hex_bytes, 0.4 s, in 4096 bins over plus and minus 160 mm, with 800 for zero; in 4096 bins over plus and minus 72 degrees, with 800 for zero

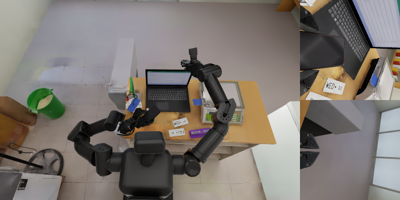R 250 948 848, -19 59 78, 97 0 24, 5. L -4 1109 475, 60 58 55, 67 0 -74, 76. Camera 1255, 0 88 48, 100 0 0

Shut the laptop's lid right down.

5A87BC8188067EC7FCF5D8008008008008008005E6
